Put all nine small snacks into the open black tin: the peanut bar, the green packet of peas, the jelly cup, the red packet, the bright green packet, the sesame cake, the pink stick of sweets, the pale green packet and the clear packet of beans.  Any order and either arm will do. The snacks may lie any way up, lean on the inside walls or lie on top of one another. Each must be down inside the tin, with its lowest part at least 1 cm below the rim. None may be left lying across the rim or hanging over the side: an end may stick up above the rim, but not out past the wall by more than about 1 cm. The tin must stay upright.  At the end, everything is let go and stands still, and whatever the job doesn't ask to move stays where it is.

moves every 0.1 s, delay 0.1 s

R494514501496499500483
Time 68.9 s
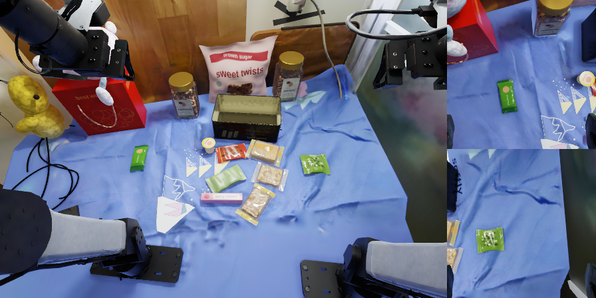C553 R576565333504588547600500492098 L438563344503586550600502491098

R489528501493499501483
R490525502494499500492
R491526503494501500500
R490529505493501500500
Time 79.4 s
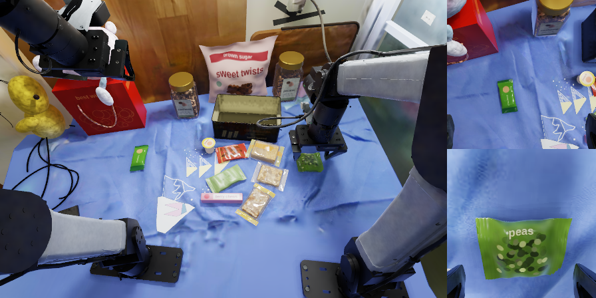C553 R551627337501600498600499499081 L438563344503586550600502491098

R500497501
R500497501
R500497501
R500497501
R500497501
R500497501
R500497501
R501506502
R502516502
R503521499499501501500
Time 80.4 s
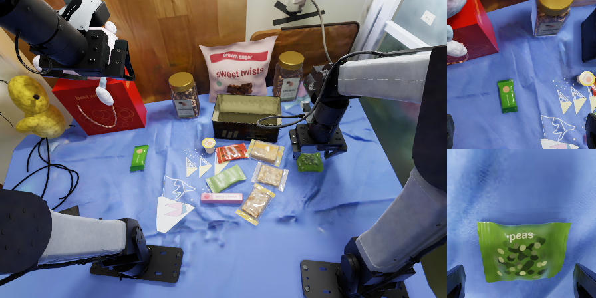C553 R551628338500600500600500499081 L438563344503586550600502491098

R502523496497501501500
R501521496496500500500
R500520495496500500500
R500516495496500500500
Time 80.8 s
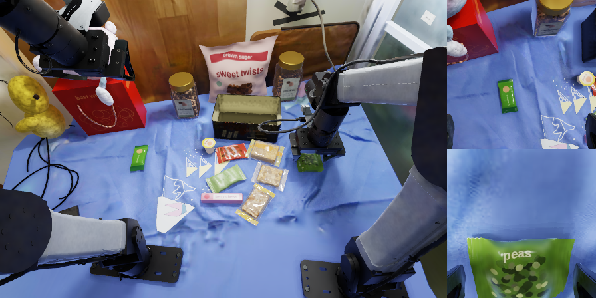C553 R551632339500600502600501498081 L438563344503586550600502491098

R500514495496500500500
R500512496496500500460
R500511496496500500460
R500510496496500500460
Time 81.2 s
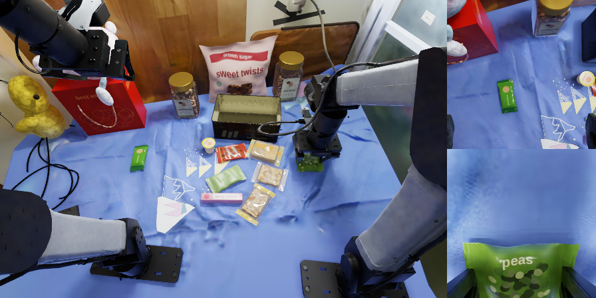C553 R551634338499600502600501498053 L438563344503586550600502491098

R500510496496500500460
R501510496496500500460
R501510496496500499460
R500485502499500500490
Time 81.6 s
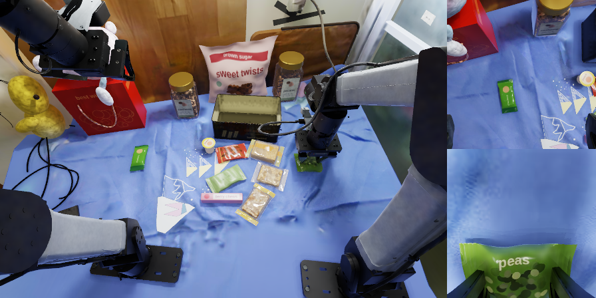C553 R551634338499600502600501498045 L438563344503586550600502491098

R499461507503500501490
R495444511504500501490
R490435518507500502490
R480445521504501503490
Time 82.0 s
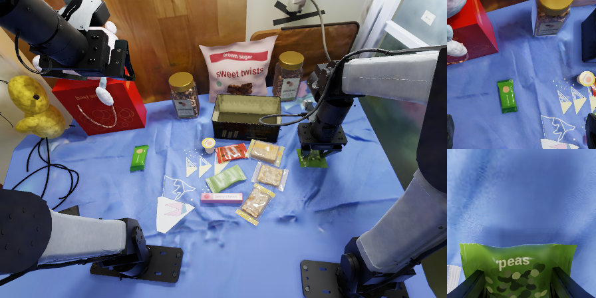C553 R551623338499600500600501498045 L438563344503586550600502491098

R472458523500502503490
R464469527499503503490
R463480529499504503490
R466486526499505502490
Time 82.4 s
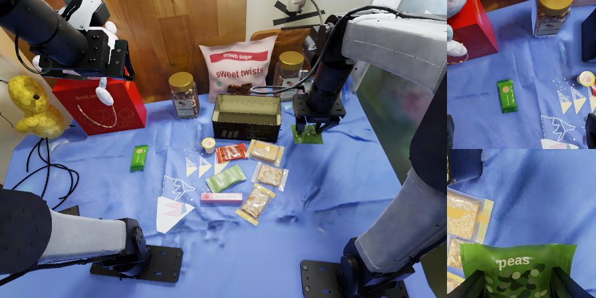C553 R544608345496600502600504499045 L438563344503586550600502491098

R465489527499505502490
R463492528500505502490
R463495528500505502490
R463499526499505502490
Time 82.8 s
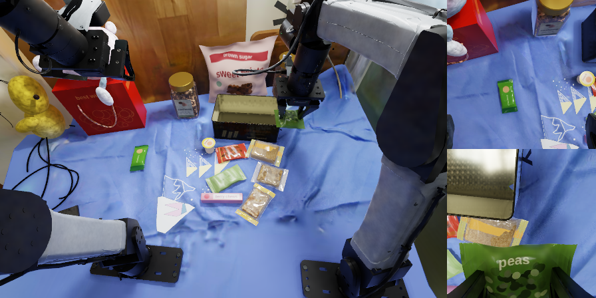C553 R533603353494600504600506497045 L438563344503586550600502491098

R462501528499506502490
R462503527499505502490
R461505527500505502490
R461505527502505503490
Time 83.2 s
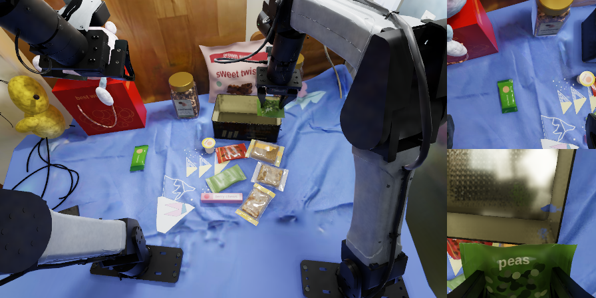C553 R522602362492600505600508495045 L438563344503586550600502491098

R462505527503505504490
R462509526504505505490
R462513527505505505490
R461516527506505506490
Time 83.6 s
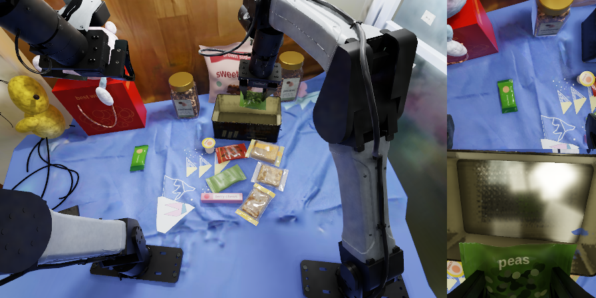C553 R511602371487599511599513493045 L438563344503586550600502491098

R466527522503504504490
R472537516499504503490
R477542512496503501490
R484545506494503499490
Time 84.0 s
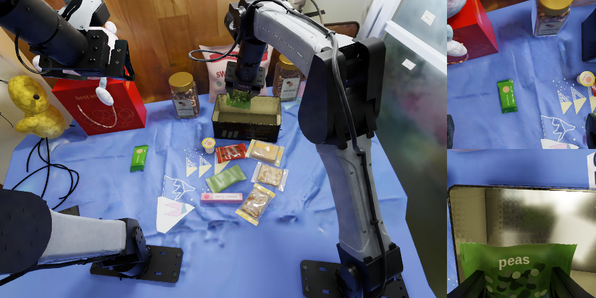C553 R502609378483597517598518492045 L438563344503586550600502491098

R488542503493502499490
R491536501494502499490
R492533500494501499490
R493528499495501499490
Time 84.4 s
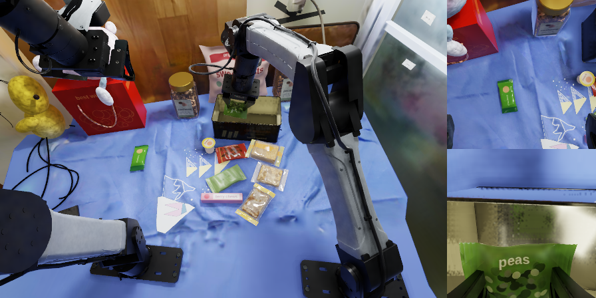C553 R501619379484598512598517490046 L438563344503586550600502491098

R494527499495501499490
R494524499496501499490
R495524499497501499490
R495524498497501499490
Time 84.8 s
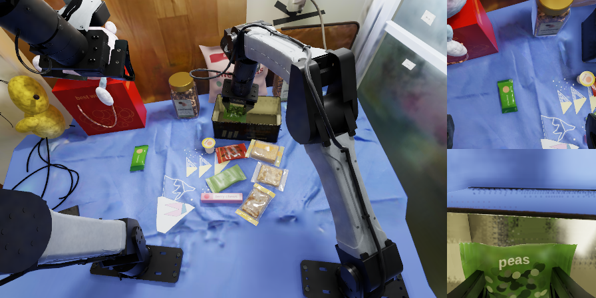C553 R500623379484598510598517489046 L438563344503586550600502491098

R496526496496501498490
R496525495495501498490
R496525496496501498490
R496524496496501498490
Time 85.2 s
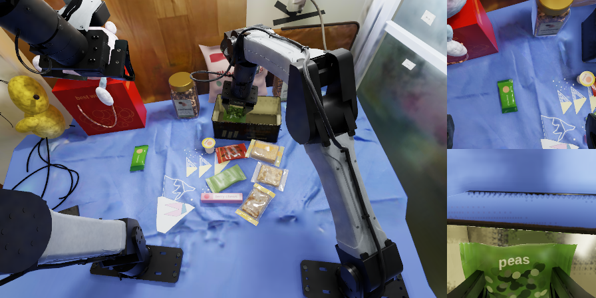C553 R500625380484598510598517489046 L438563344503586550600502491098

R497523495495501498490
R497521495495501498490
R496520495496501498490
R496519495496501499490
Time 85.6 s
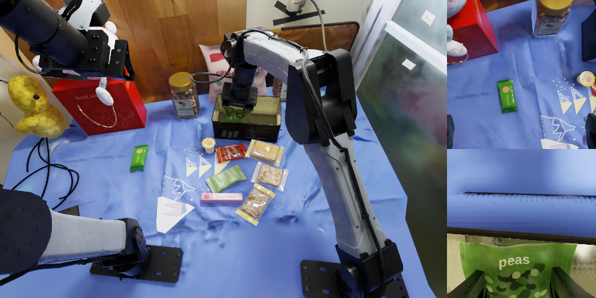C553 R500626380484598510598517489046 L438563344503586550600502491098

R496518495496501499490
R496517495496501498490
R496516496496501498490
R496516496496501499490
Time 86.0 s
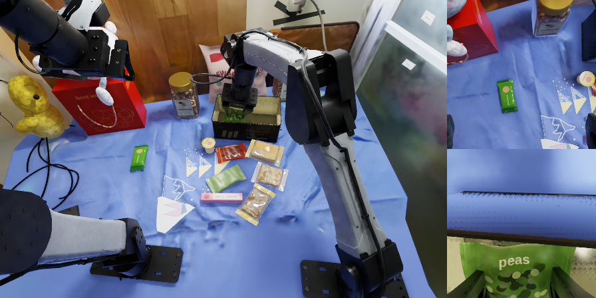C553 R500627380484598510598517489046 L438563344503586550600502491098

R496516496496501499490
R496516496497501498490
R497516496497501498490
R497516496496501498490
R497516496496501498490
R497516496497501498490
R497515497497501498490
R497515496497501498490
R497515496497501498490
R497515496497501498490
R497515496497501498490
R497515496497501498490
R497515496497501498490
R498513497497501499490
R499507499
hold
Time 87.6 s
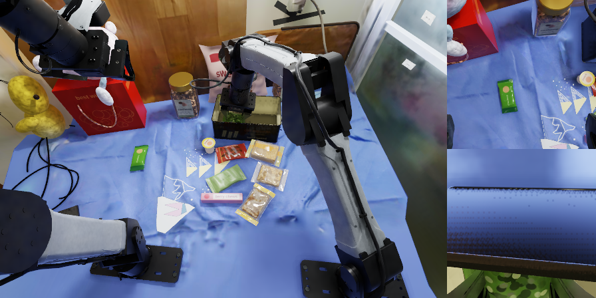C553 R499630378485599507598515488046 L438563344503586550600502491098

hold
hold
hold
R500498501501500500518
R500498501501500500518
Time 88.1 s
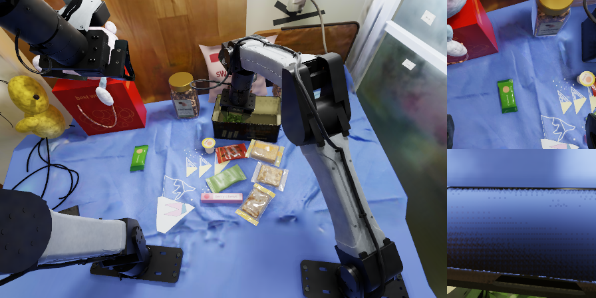C553 R499631378486599506598515488046 L438563344503586550600502491098

R501499501500500500515
hold
R500498501
R500498501
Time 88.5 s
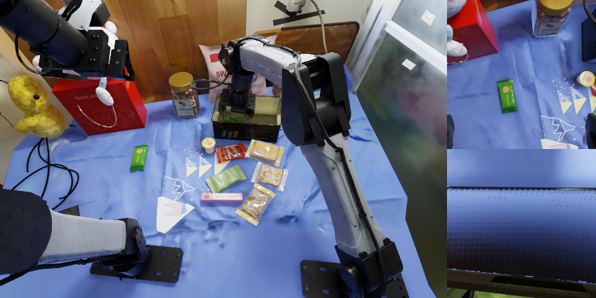C553 R499631378486599506598515488062 L438563344503586550600502491098

R499473503506500501500
R498448506511500503500
R499424503514502503500
R499427503513502503500
R499414503516503503500
R506422488510504499534
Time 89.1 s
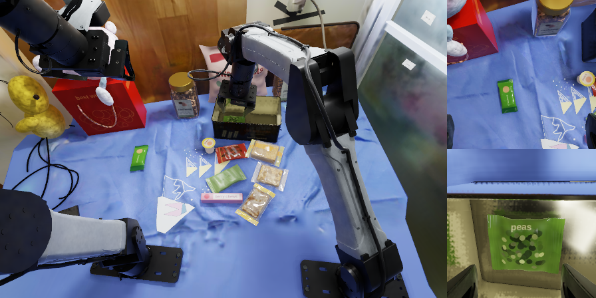C553 R499620378484598512598517487062 L438563344503586550600502491098

R513428472505506495534
R515447467503506495516
R516465468504506495500
R520484463500506494500
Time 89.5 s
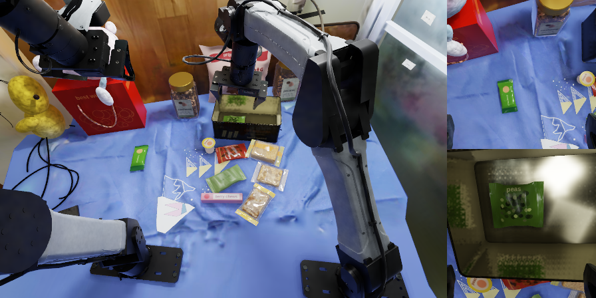C553 R501607370490599511598512484096 L438563344503586550600502491098

R517492471500505495500
R516494471502505496500
R517493468505505497500
R519490461506505497500
